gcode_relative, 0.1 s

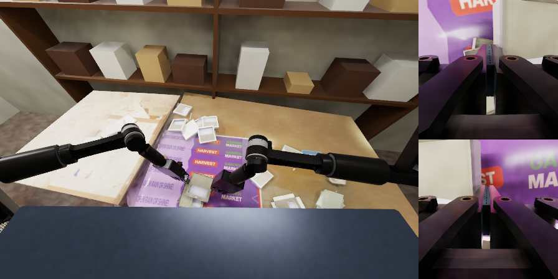R 336 -22 81, 10 33 -94, -29 -89 -34, 0. L 380 111 83, 0 -36 -93, -33 -88 34, 0. Base. Camera 110 -2 773, 61 1 -79, 1 -100 0

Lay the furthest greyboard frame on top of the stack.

T1 G91 G1 X-11.0 Y10.7 Z-1.8 A0.0 B0.1 C-0.9 S0.0
T2 G91 G1 X-8.8 Y10.0 Z-1.9 A-0.1 B-0.1 C-1.0 S0.0
